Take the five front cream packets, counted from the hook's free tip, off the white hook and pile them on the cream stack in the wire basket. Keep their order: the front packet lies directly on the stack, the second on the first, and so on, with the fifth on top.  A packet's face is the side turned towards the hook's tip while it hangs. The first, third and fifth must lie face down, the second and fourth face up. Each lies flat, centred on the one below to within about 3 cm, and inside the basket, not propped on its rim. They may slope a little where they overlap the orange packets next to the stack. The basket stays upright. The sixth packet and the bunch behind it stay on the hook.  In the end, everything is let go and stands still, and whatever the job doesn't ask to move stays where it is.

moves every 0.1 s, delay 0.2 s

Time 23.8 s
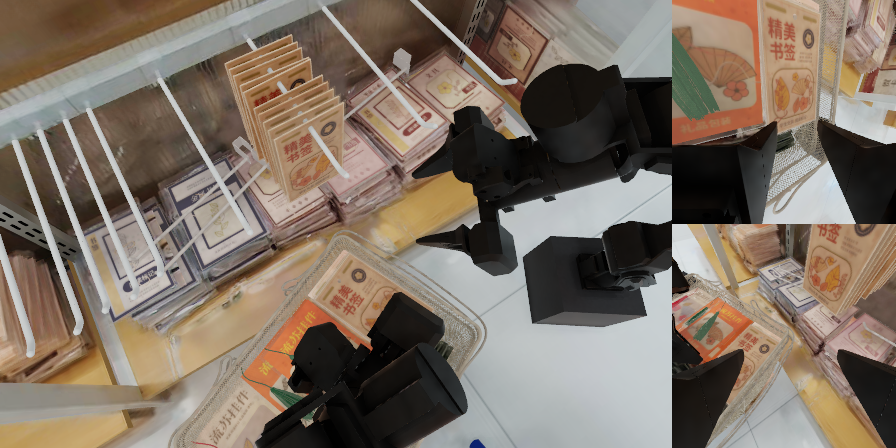C567 R521609301424565500501501600086 L514631263531580552549440563037

L485478502527528510500
L483483507532528511500
L483486509534527511500
L482489513535524511500
L481490515537522511500
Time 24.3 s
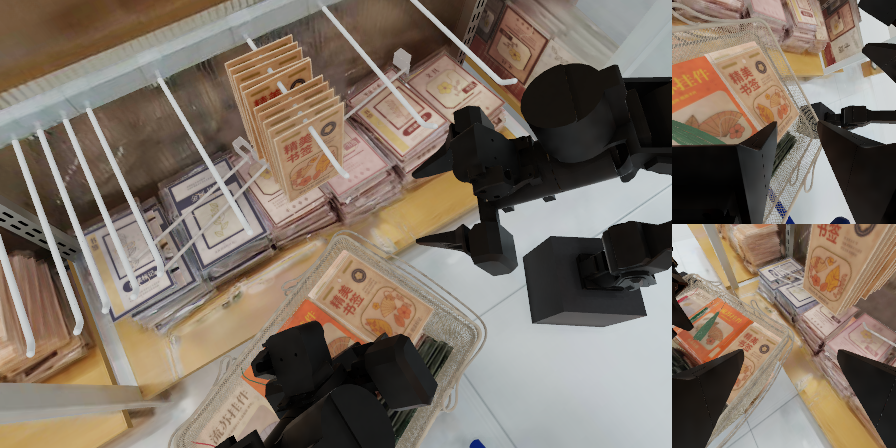C567 R521609301424565500501501600086 L508621263545564562573434516037

L479491518538519511500
L479492520539517510500
L478494525541514510500
L477496528542511509500
L476497534538507504500
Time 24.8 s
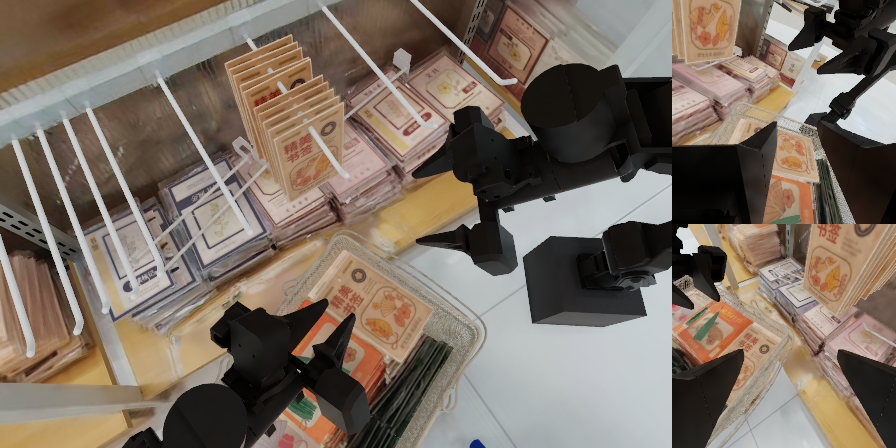C567 R521609301424565500501501600086 L498616274565525572575464445037

L475498539533503499500
L483500533518501498500
L490502525507501499500
L497500513
L499502505
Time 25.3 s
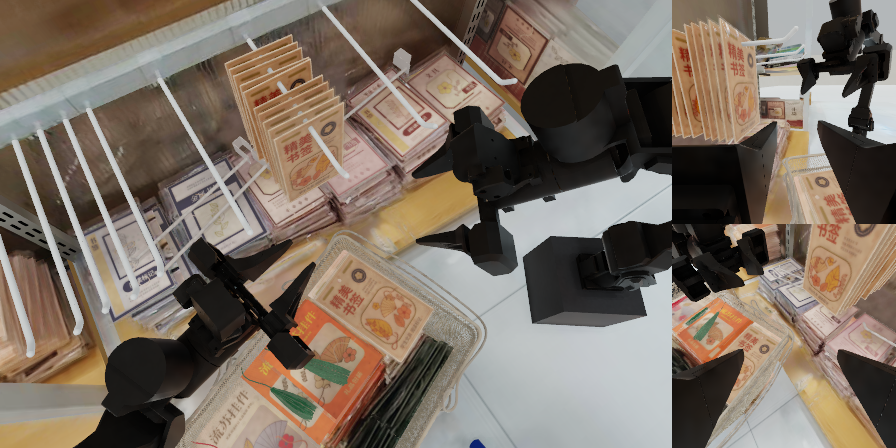C567 R521609301424565500501501600086 L488613289571489570570500429037

hold
hold
hold
L496501511
L492504521
L489505528
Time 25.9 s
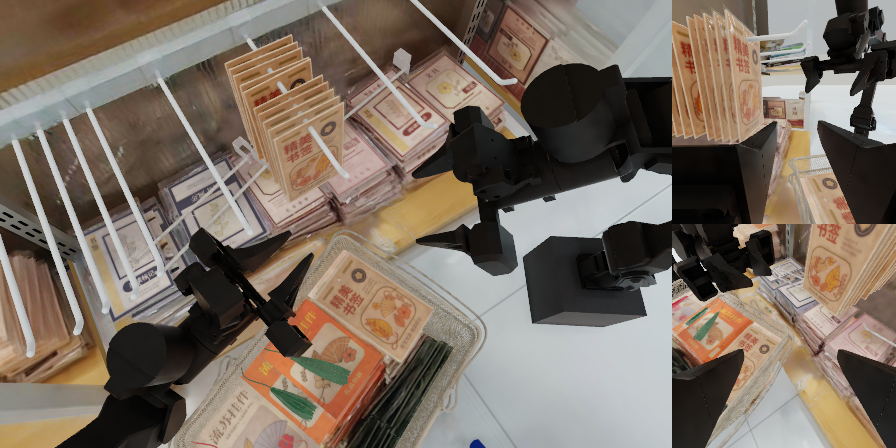C567 R521609301424565500501501600086 L487614292572489569569500428037

L488506530
L491504524
L493503518
L501503510
L504501507
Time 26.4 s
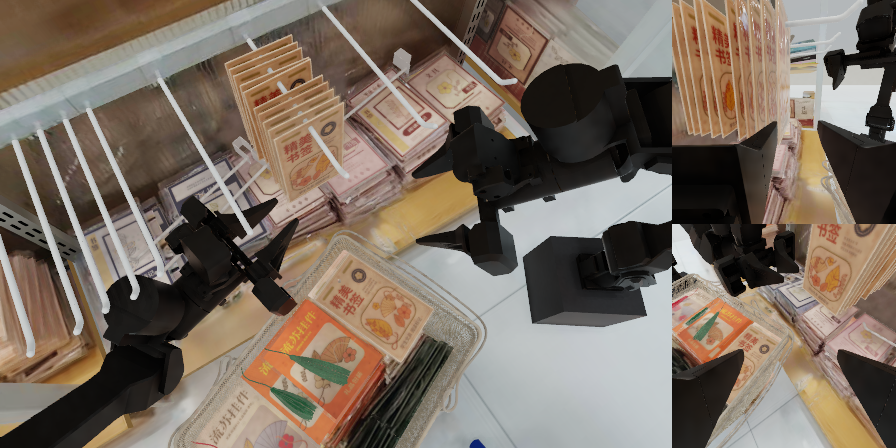C567 R521609301424565500501501600086 L482616305571489569570499428037

L508501504
L509500505
L511501505
L513500504
L508500502
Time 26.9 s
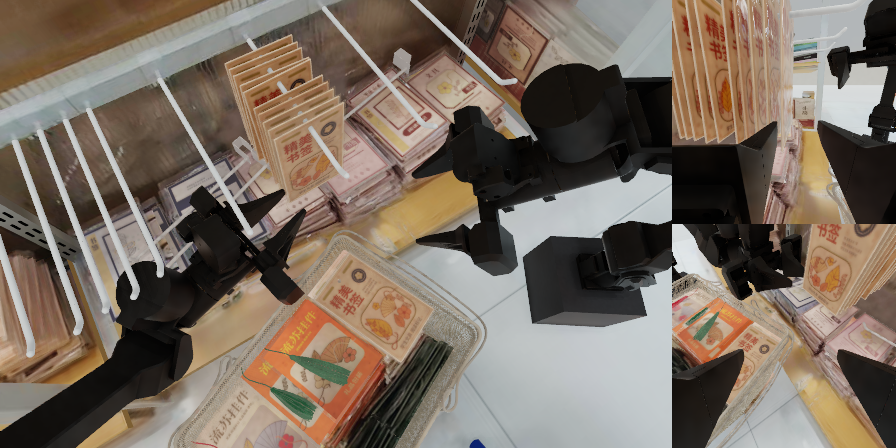C567 R521609301424565500501501600086 L484617308572489569569499428037

L503500500
hold
hold
hold
hold
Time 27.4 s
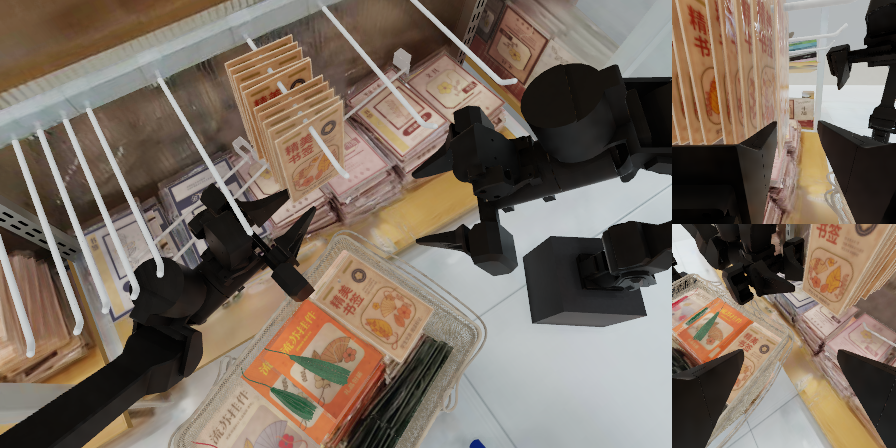C567 R521609301424565500501501600086 L487617309572489569569499428037

L500500500500501500464
L500500499500501500464
L501500498500500500479
L502500498
L505499491
L508498484
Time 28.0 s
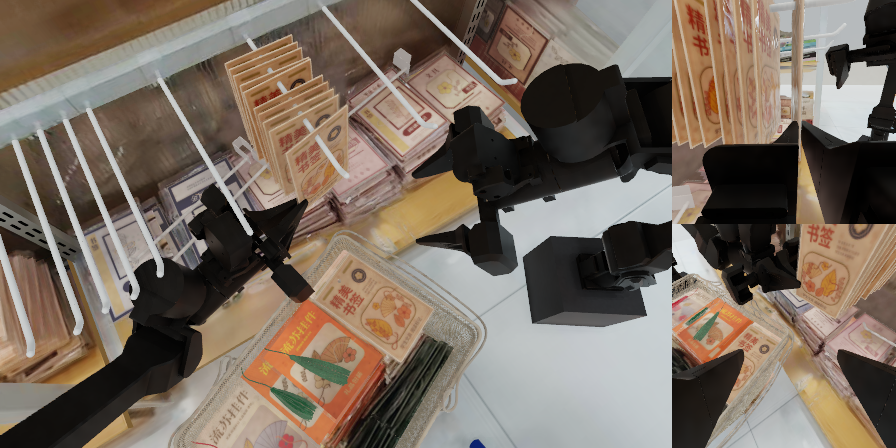C567 R521609301424565500501501600086 L487617309572489569569499428001

L511498479
L513498477
L513496478
L511491481
L510489483
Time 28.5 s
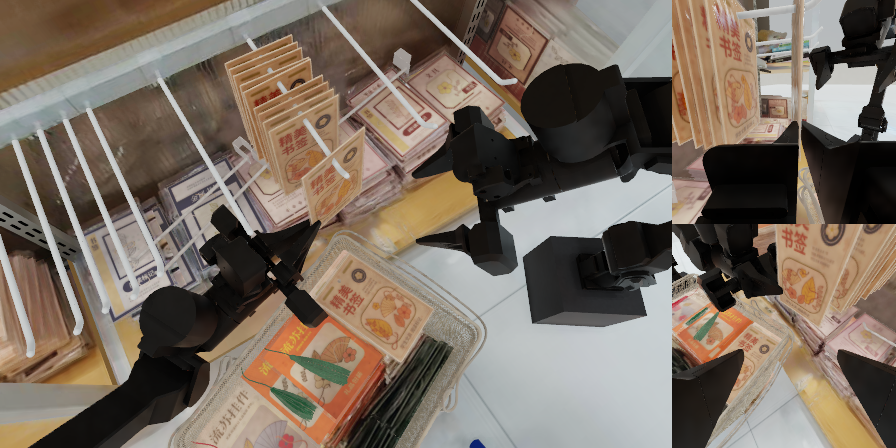C567 R521609301424565500501501600086 L493616300572490569569499428001

L511491481
L505495470507499507499
L497499459515496514499
L493500459521494525499
L492500464524493533499
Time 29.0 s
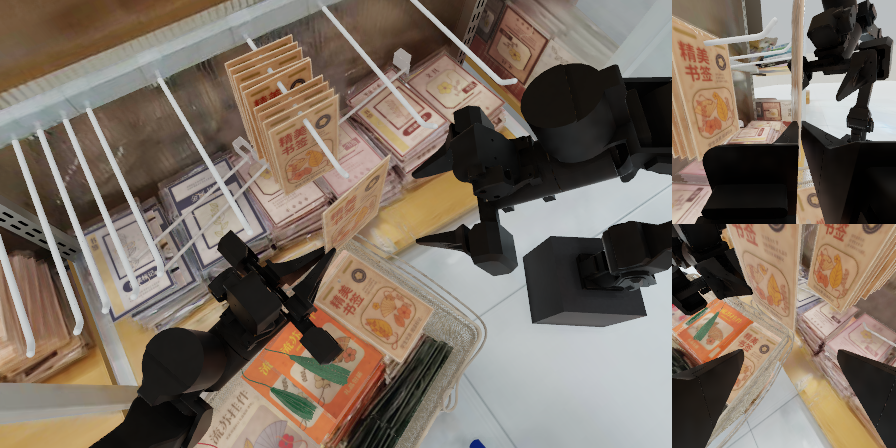C567 R521609301424565500501501600086 L496612288572490569570508429001

L493500475521495539499
L495501482516497542499
L497501490511500544499
L497501494509502545499
L500500499506507545499
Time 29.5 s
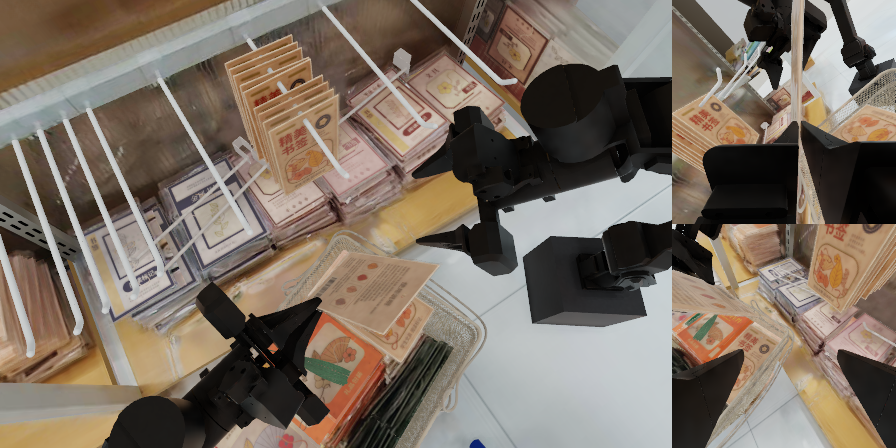C567 R521609301424565500501501600086 L493612274569510572547569445001

L501501503504510545499
L505503509500512541499
L509506512496513538499
L512507515493508525499
L512508517491503514499
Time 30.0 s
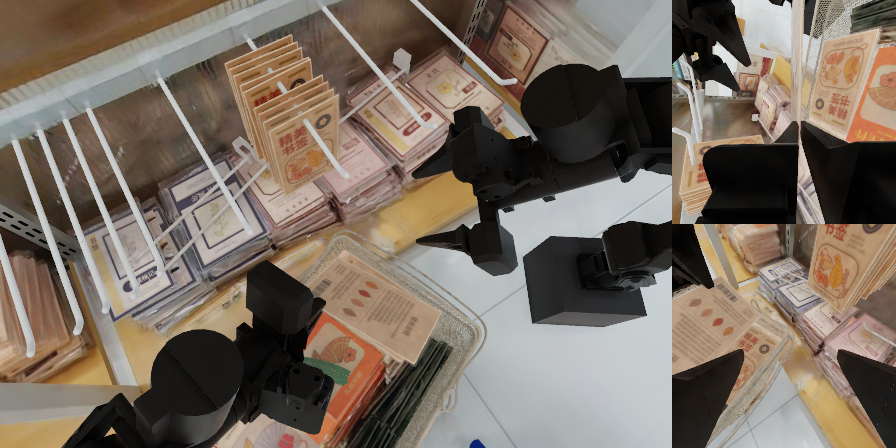C567 R521609301424565500501501600086 L494613275556554563477583450001

L508505512494500505499
L503500504
hold
hold
hold
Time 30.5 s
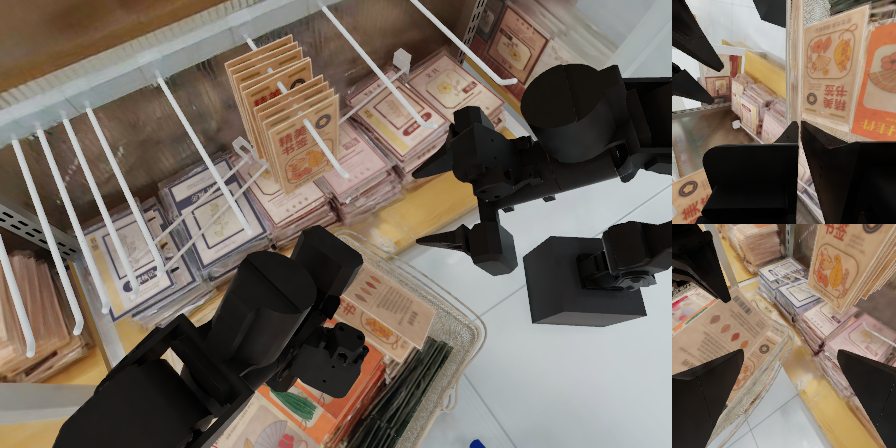C567 R521609301424565500501501600086 L498616280547569555459572444001

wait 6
L501508503
L504517505
L504523507
L504524506
L503520504
L502516502
L500508501
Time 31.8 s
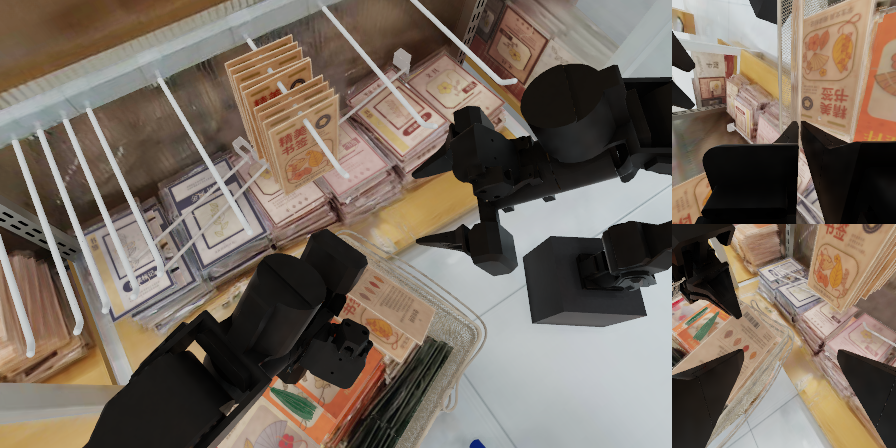C567 R521609301424565500501501600086 L499625282547569555459572444001

L500502501
hold
hold
hold
hold
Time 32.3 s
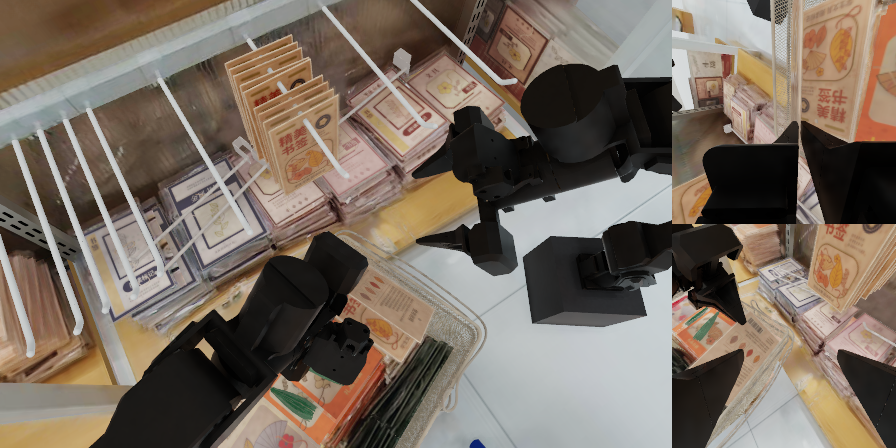C567 R521609301424565500501501600086 L500628283547569555460572444001

L500501499500500500535
L500501499500500500535
L498508498496500504527
L497512497492500506506
L496512495491500507500
L496510494491500506500
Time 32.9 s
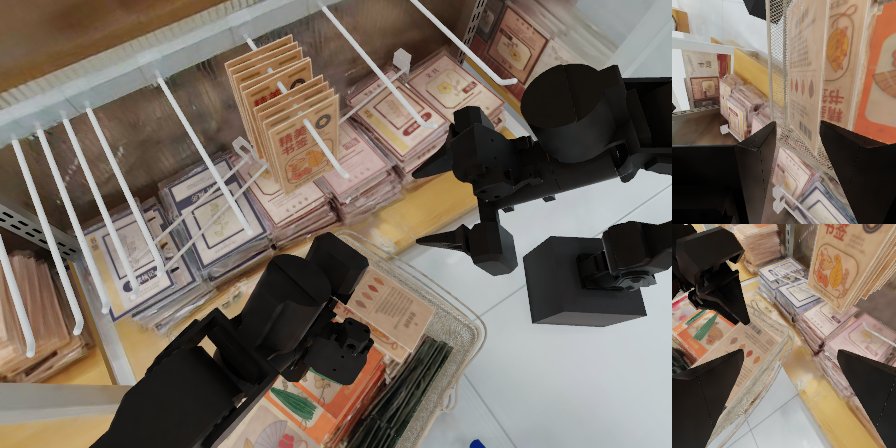C567 R521609301424565500501501600086 L499629282545572552457569442038

L493499491495500503500
L491492487
L492483485499492491500
L494476487499484482500
L496474491498478470500
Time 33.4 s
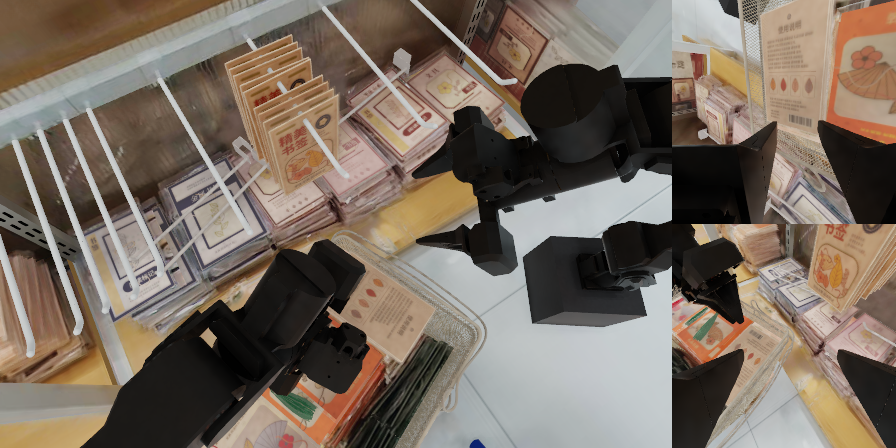C567 R521609301424565500501501600086 L496630278541579545454561435037

L495476495498476464500
L494482500496477460500
L493485504494480458500
L493487507494484456500
L492488510493486454500
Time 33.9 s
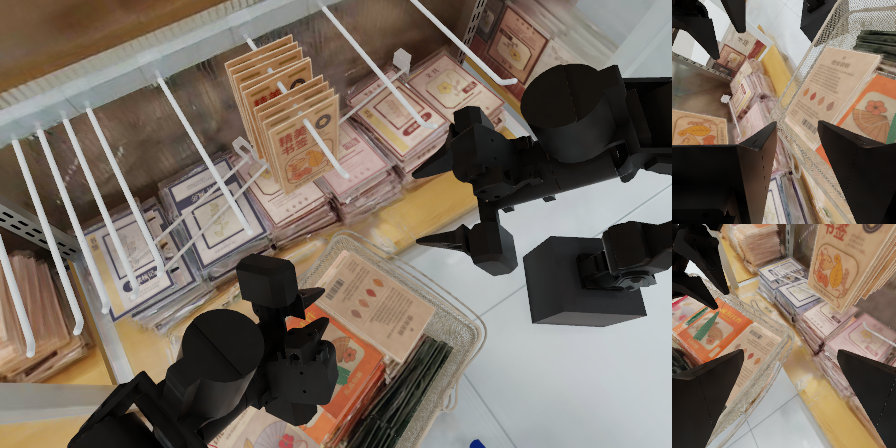C567 R521609301424565500501501600086 L493619275558554561518565426037

L492491514493491454500
L490492518493494454500
L488495527496498457500
L487499533499501461500
L489503531501502477500
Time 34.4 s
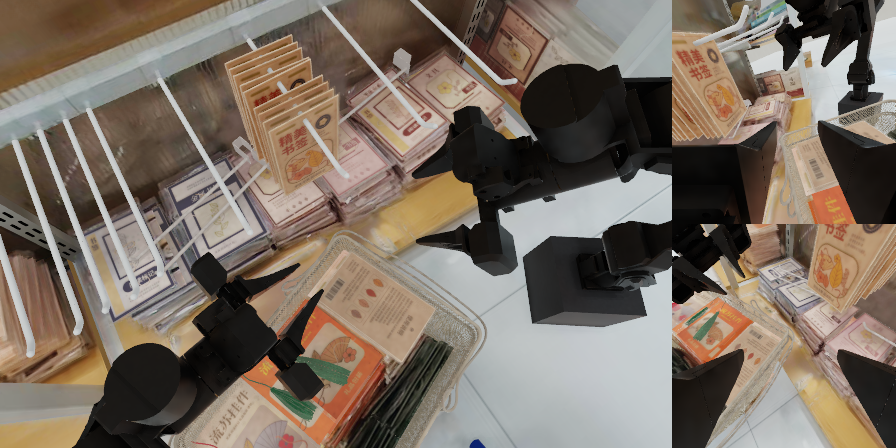C567 R521609301424565500501501600086 L489614283570510571569519430037

L492504525502501491500
L497501514
L499501504
hold
hold
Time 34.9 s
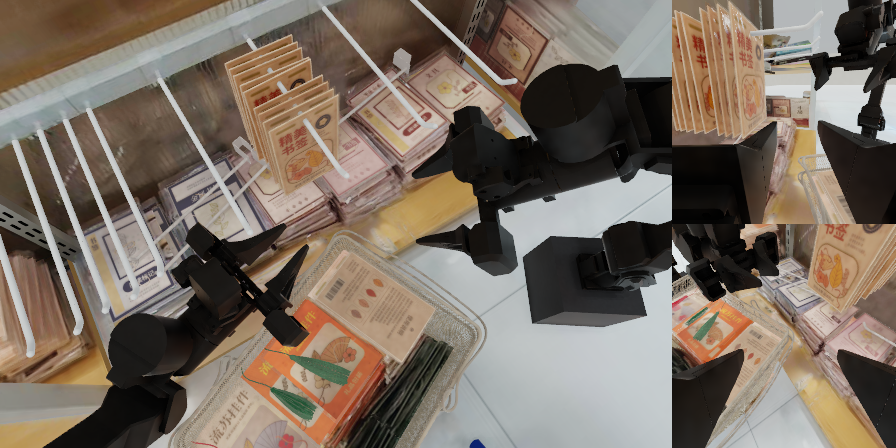C567 R521609301424565500501501600086 L485615296570489571571499430037

hold
L496501510
L492501520
L489500528500501500500
L488503530
L491502524
L493501516
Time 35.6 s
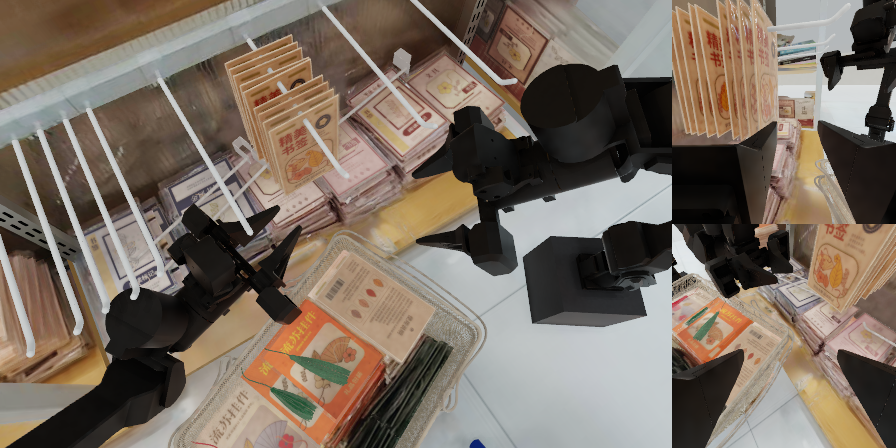C567 R521609301424565500501501600086 L482616304570489570571500429037

L501500509
L505500505
L507499505
L509500505
L512500504
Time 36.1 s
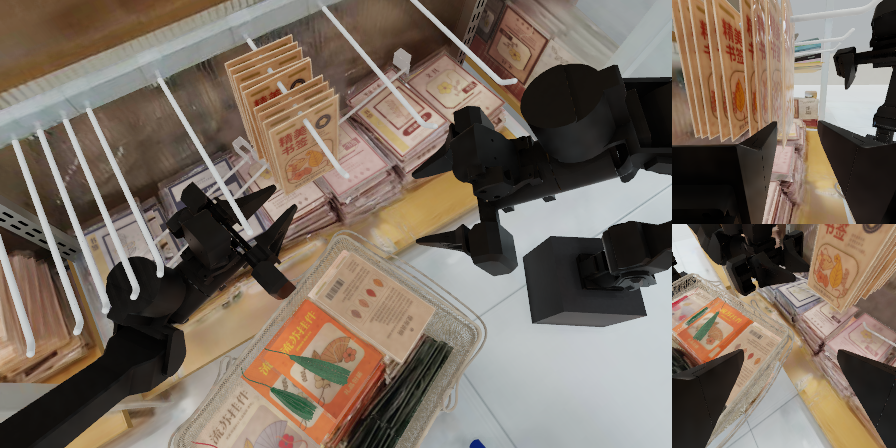C567 R521609301424565500501501600086 L481616310571489570570499429037

L513499503
L508499502
L502499501
hold
hold
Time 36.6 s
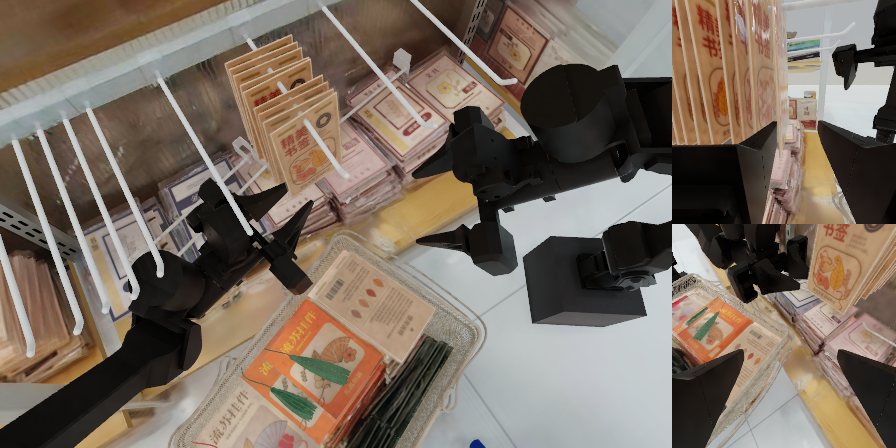C567 R521609301424565500501501600086 L486616311571489570570499429037

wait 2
L500500500500500500463
L500499499500501499463
L501500498500500500478
L502499497
L506498489
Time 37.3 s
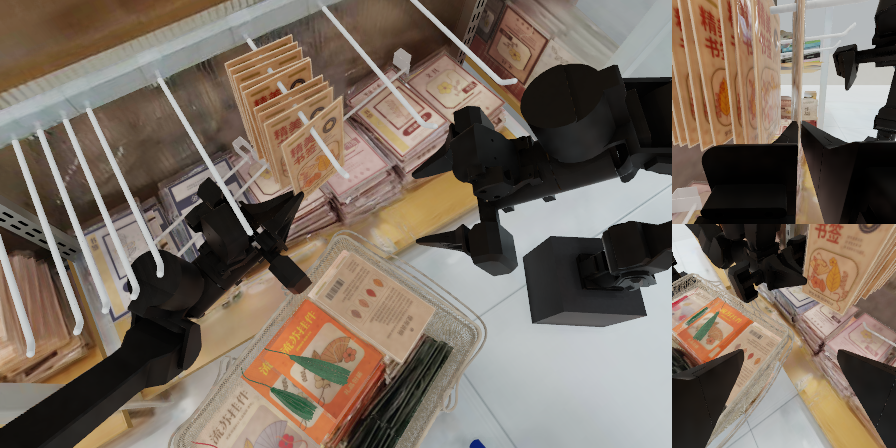C567 R521609301424565500501501600086 L486616312571489570570499429001

L510497481
L514497476
L515499474
L514495476
L513493477
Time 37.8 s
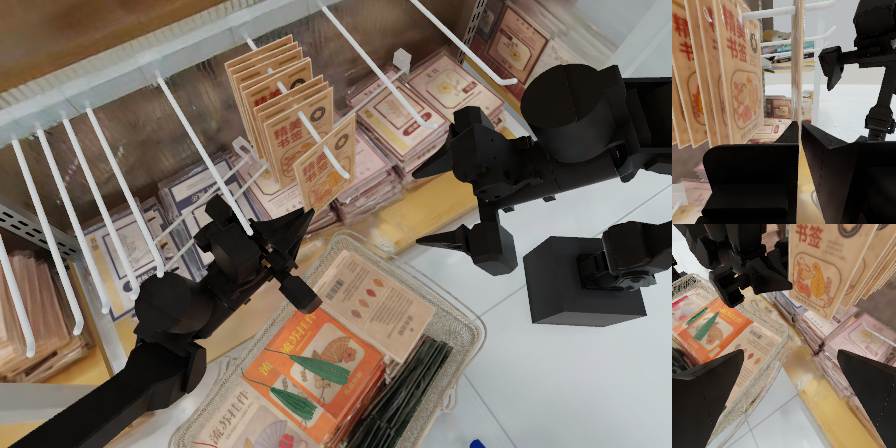C567 R521609301424565500501501600086 L490616305571490570570499429001

L512488478
L511489479
L514495471491500500499
L516502463483499500499
L517505463469496495499
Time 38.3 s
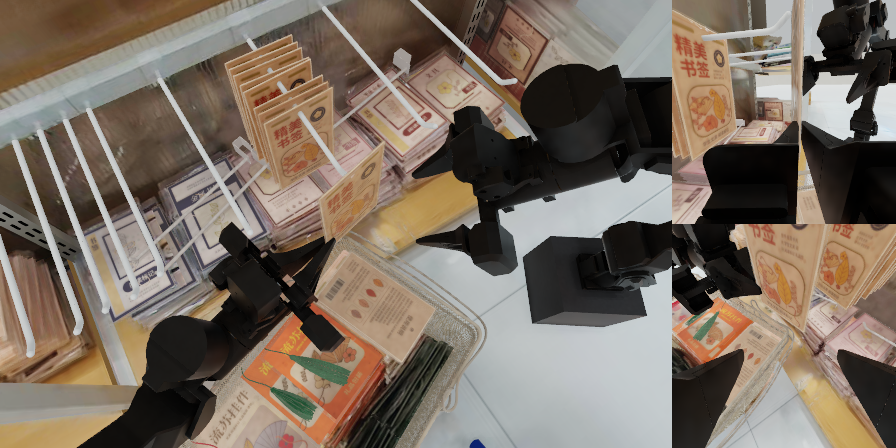C567 R521609301424565500501501600086 L497612292571491570570499429001

L516500466460493489499
L514499472456489485499
L513499476457486484499
L513498480460482484499
L512497482461480484499
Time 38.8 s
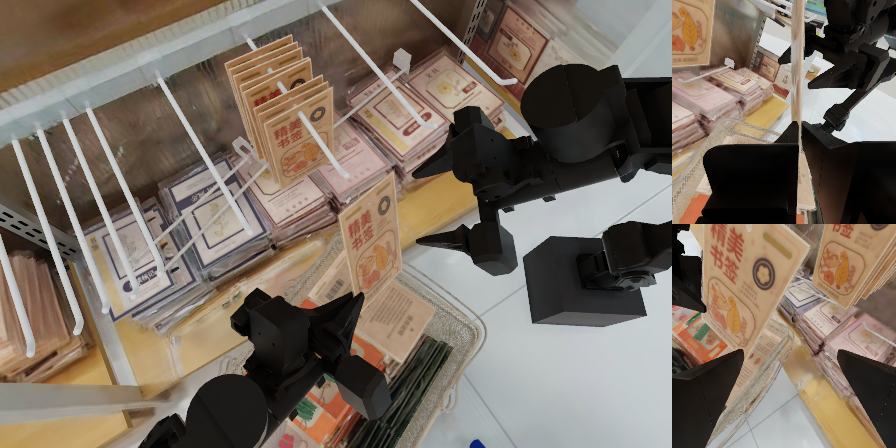C567 R521609301424565500501501600086 L505613275563525573574453452001

L512499484462477483499
L512501486463475483499
L513502489466473484499
L514505491469474486499
L514508497479481490499
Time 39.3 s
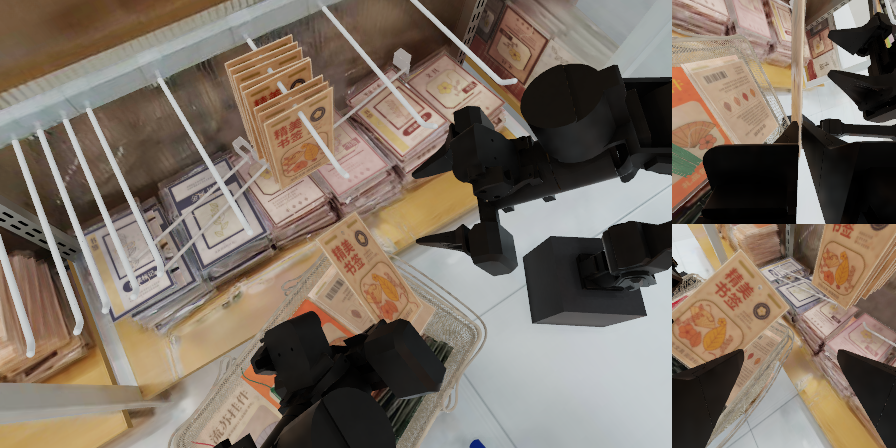C567 R521609301424565500501501600086 L511613267547555569564425516001

L512509501488488493499
L507507503496495497499
L503502501
hold
hold
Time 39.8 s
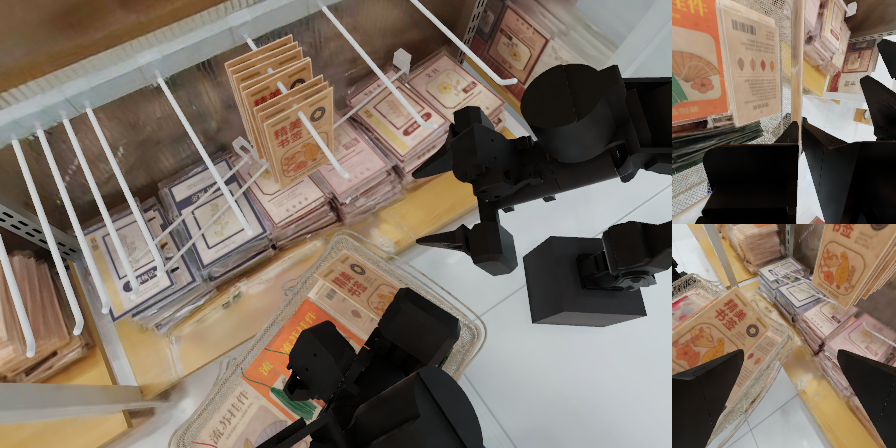C567 R521609301424565500501501600086 L516617265537570561542429556001

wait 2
L501509503
L504517505
L504522507
L504523507
L503519504
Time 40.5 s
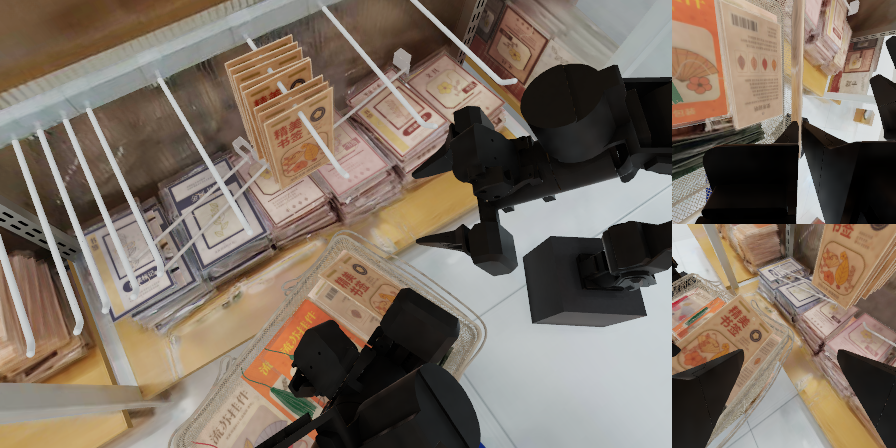C567 R521609301424565500501501600086 L517621266537570562542428556001

L502515502
L500508501
L500503500
hold
hold
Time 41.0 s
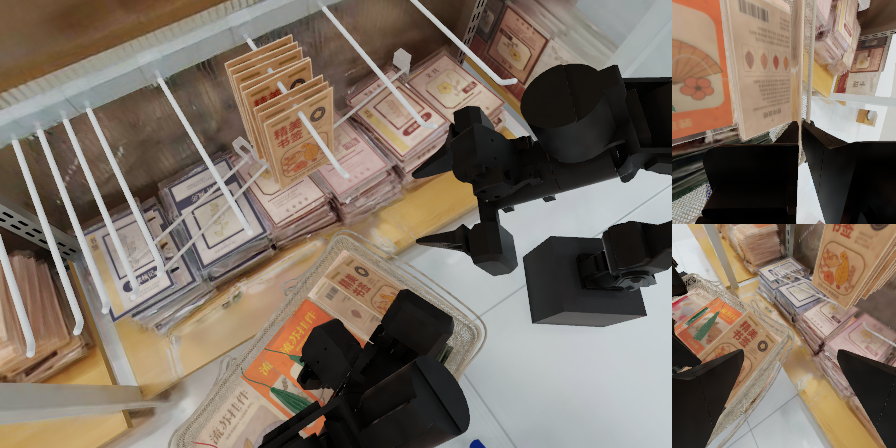C567 R521609301424565500501501600086 L518628268537570562542428556001

hold
L500499501500500500535
L500500501500500501535
L500505499496500503528
L499513497492499506506
L497512496490499507500
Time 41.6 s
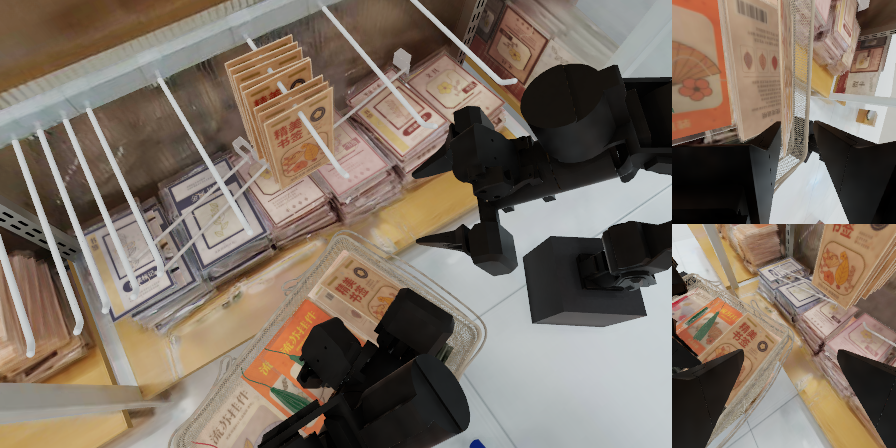C567 R521609301424565500501501600086 L518628268536570561542429556034

L495508495491500506500
L493500490495500503500
L490493487
L490484488506508504500
L491475492513517507500
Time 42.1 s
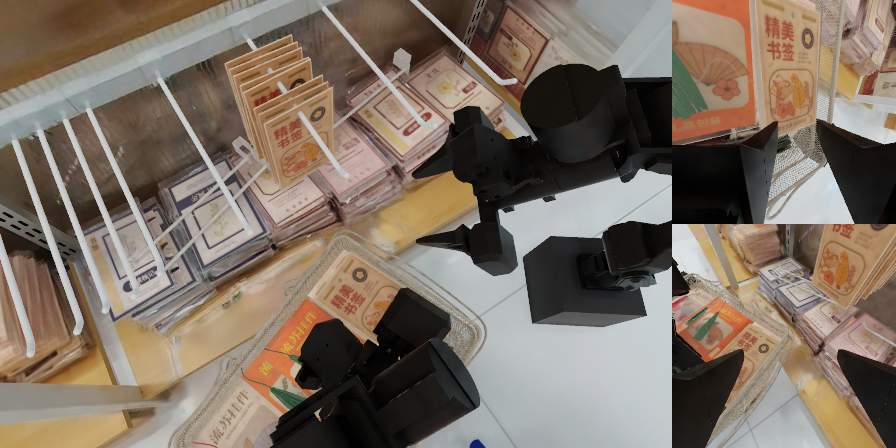C567 R521609301424565500501501600086 L516631264529580552548441565035

L487474500522524509500
L484476505528528509500
L480482511533527511500
L479484513535526511500
L478487517536523511500
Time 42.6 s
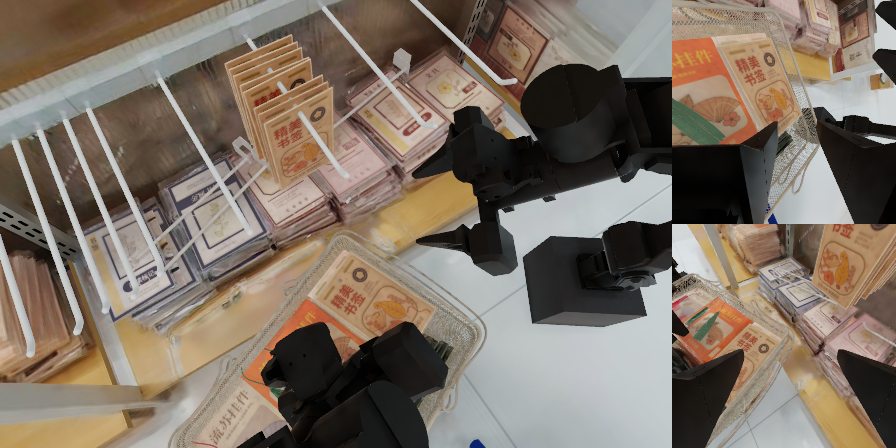C567 R521609301424565500501501600086 L509621263541566563571433523035

L478488519537521511500
L476492523539518511500
L475492526540516511500
L474495530541512511500
L473497534542510509500
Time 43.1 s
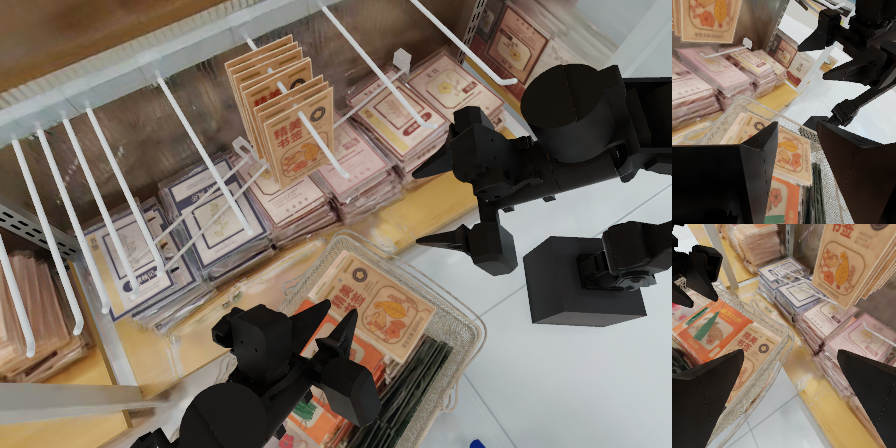C567 R521609301424565500501501600086 L499615272558534574578451461035

L473503539536506505500
L474506543530503502500
L483507534516501500500
L491506525506500500500
L498503512
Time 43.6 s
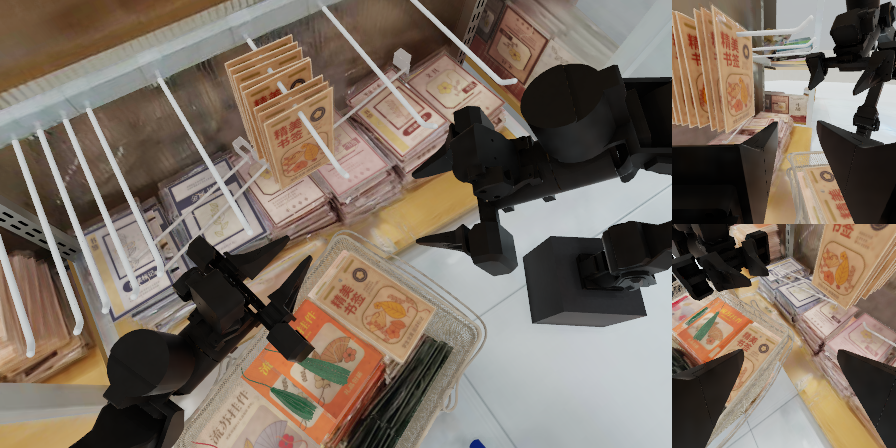C567 R521609301424565500501501600086 L486615293569491572572498431035

L499502504
hold
hold
hold
hold
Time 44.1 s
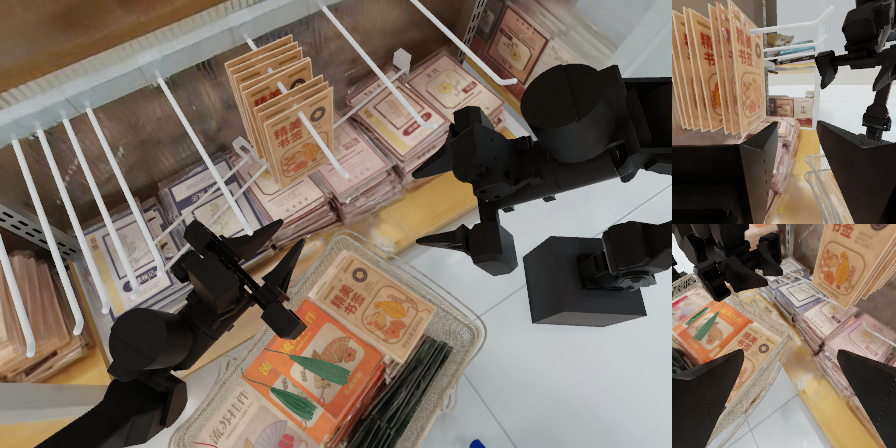C567 R521609301424565500501501600086 L484616298568489572572499431035

L496500511
L493499521
L489498528
L488501530500501500500
L490500524
L492500518
L500499510
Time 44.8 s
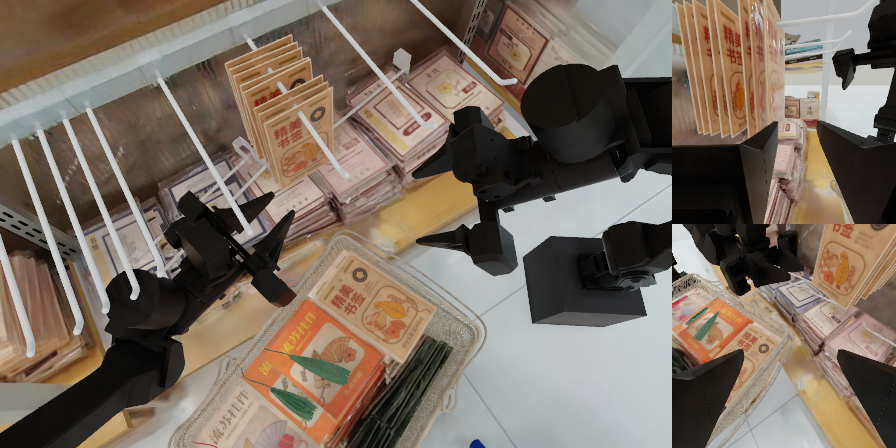C567 R521609301424565500501501600086 L480616309569489572572499431035

L505500506
L508500504
L509501505
L511499504
L512499504
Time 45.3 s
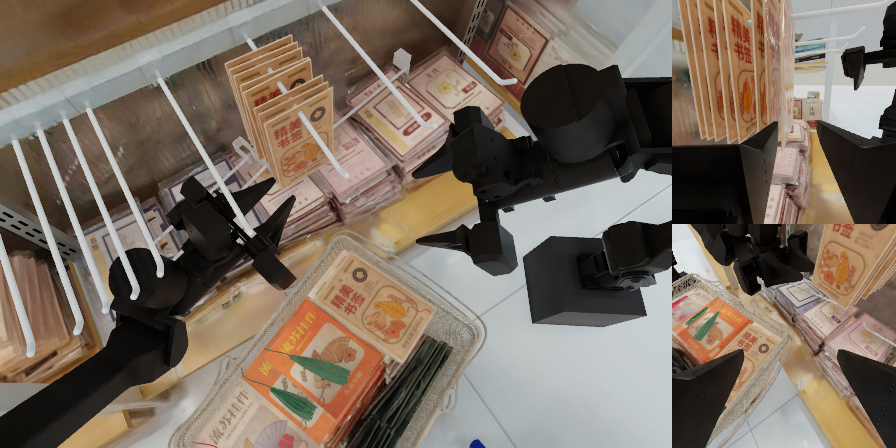C567 R521609301424565500501501600086 L481616313569489571572499430035

L508499502
L502500501
hold
hold
hold
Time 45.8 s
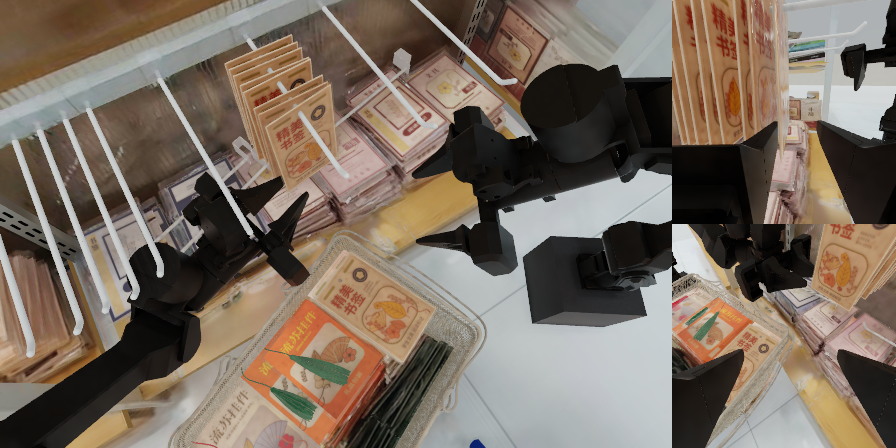C567 R521609301424565500501501600086 L485616314569489571571499430035

hold
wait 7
L500500500500500500465
L501500499500501500465
L501499498500500500479
L502499497
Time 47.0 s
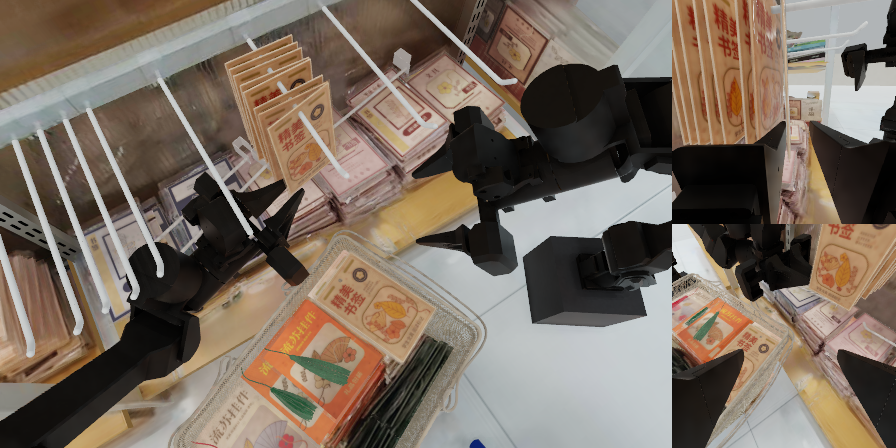C567 R521609301424565500501501600086 L485616314569489571572499430021

L506498490
L508497484
L512499478
L513499477
L514500476
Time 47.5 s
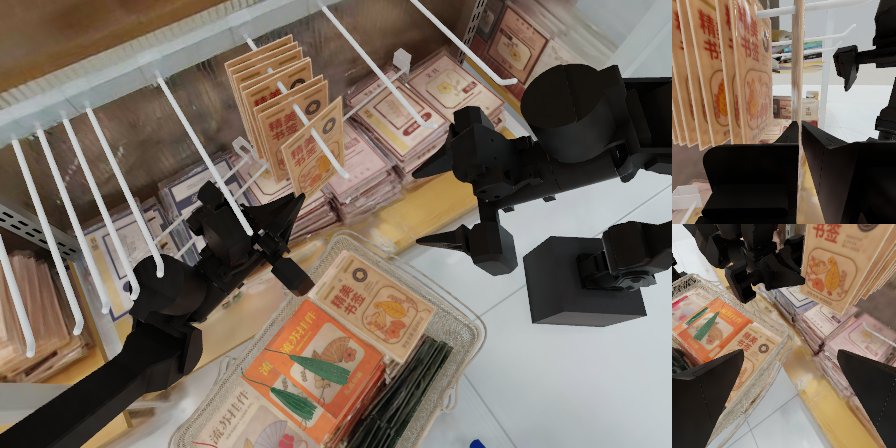C567 R521609301424565500501501600086 L487616310569489571572499430001

L514499476
L513495479
L512491480
L511489481
L511490481
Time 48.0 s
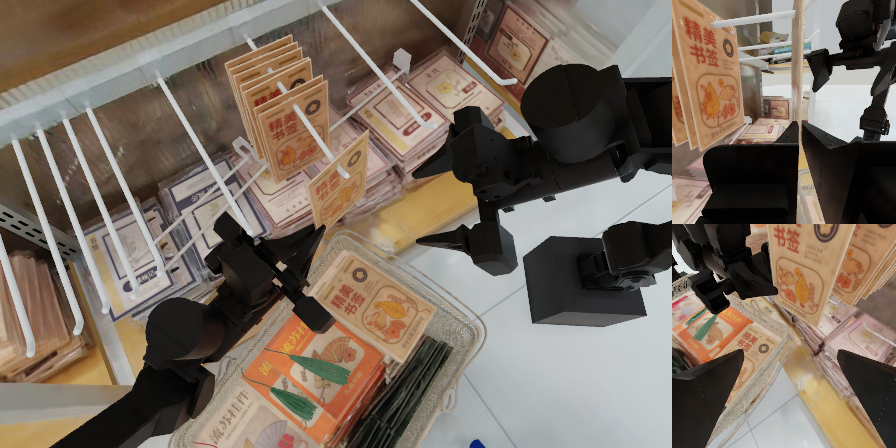C567 R521609301424565500501501600086 L494615298569489571571499430001

L503495470507498507499
L496501459514497515499
L492503458521495527499
L492500463524493534499
L493498473520496540499
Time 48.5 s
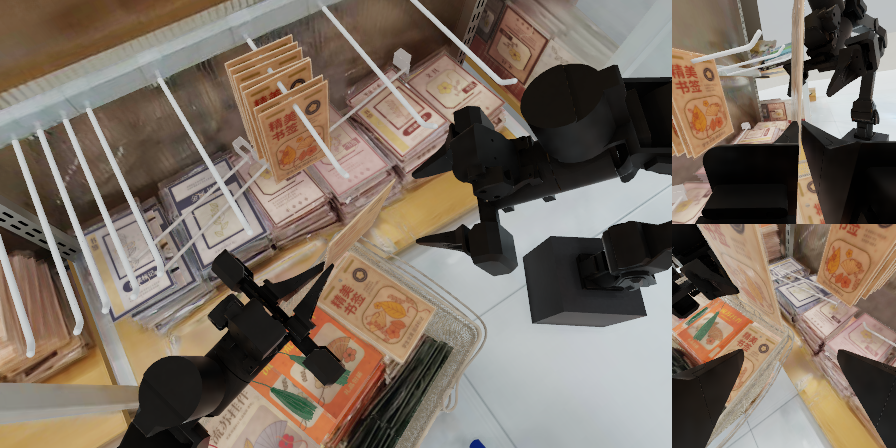C567 R521609301424565500501501600086 L496612283569490571572519433001

L495501482514498544499
L496499490510501545499
L499501493507503545499
L501500498504508545499
L501501503502510545499
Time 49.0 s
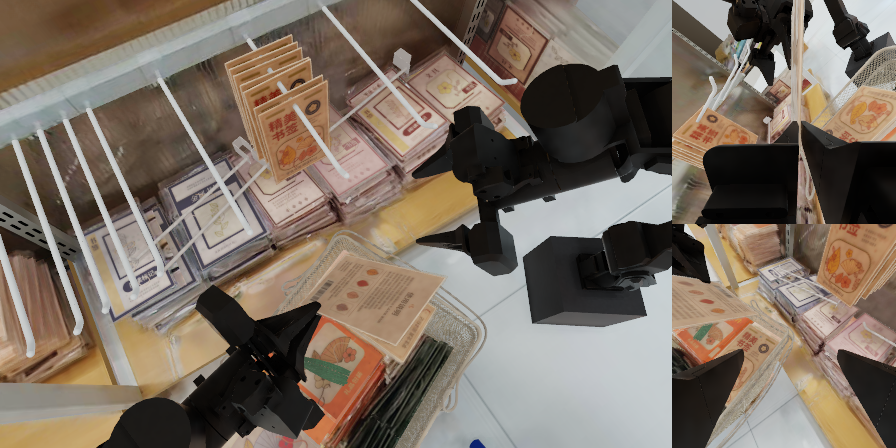C567 R521609301424565500501501600086 L493612273566519572535578448001

L504503509499513542499
L509504513495515539499
L511506517493509525499
L514507517493504513499
L509506511495500504499
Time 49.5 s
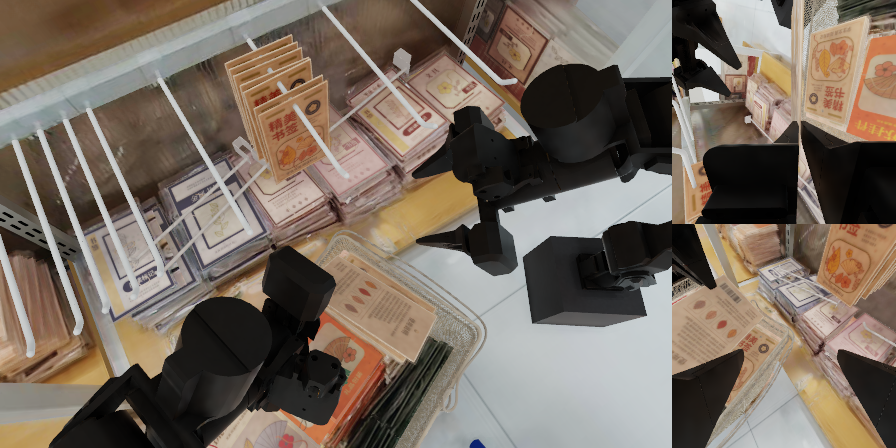C567 R521609301424565500501501600086 L494612276553560561469580448001

L504501503
hold
hold
hold
hold
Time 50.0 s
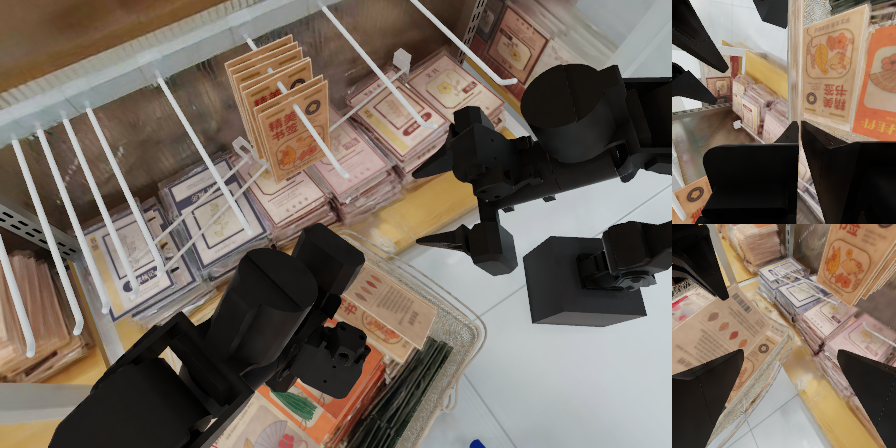C567 R521609301424565500501501600086 L498615280547570554459572444001

L502508503
L503517506
L505524506
L505525506
L504521504
L503515502
L501509501
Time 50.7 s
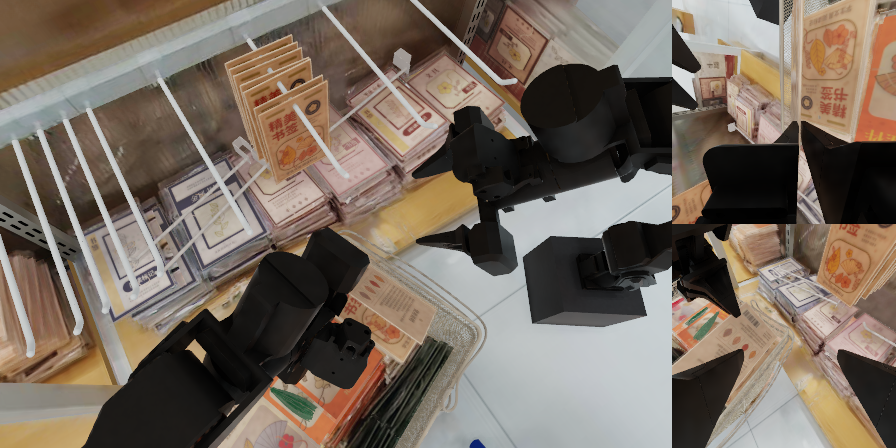C567 R521609301424565500501501600086 L500624282547570554459572444001

L500503500
L500502499
hold
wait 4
L500501501500500500535
L501500500500500500535
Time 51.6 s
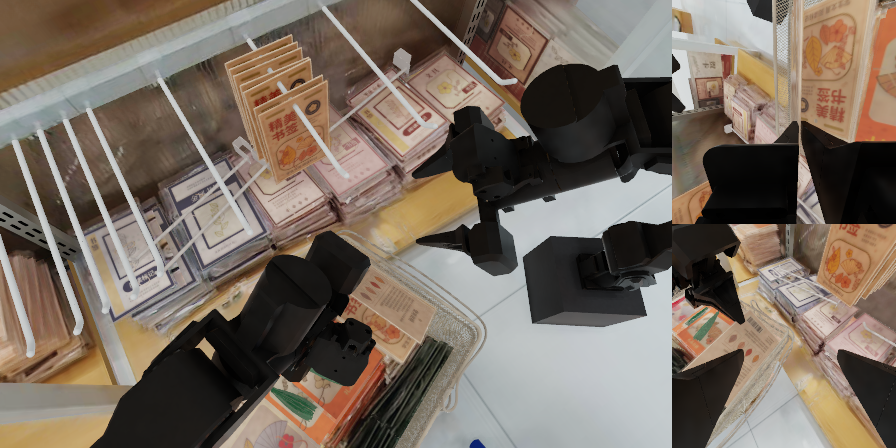C567 R521609301424565500501501600086 L500627283547570554459572444001

L498506499497500503528
L497512497493500506506
L497512495491500507500
L496510494491500506500
L494499490495500503500
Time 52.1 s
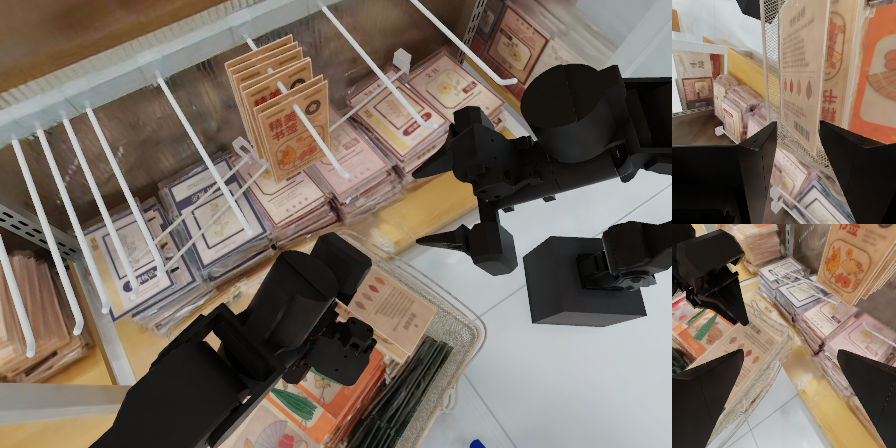C567 R521609301424565500501501600086 L499629282544574551456568441037

L491493486
L488484482499496497500
L487478478499492494500
L485476469495481487500
L485477463492472481500
